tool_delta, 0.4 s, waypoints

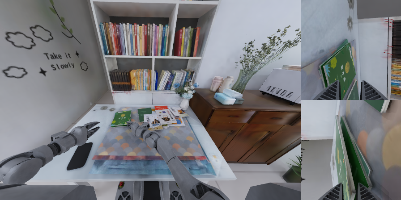R -193 571 563, -68 29 67, 20 96 -21, 19. L -365 459 432, 16 37 91, 7 -93 37, 30. Base. Camera 609, 1 49 87, 100 -2 0

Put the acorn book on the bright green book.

R504502488493501499505 L500500500500500500499 B500500500
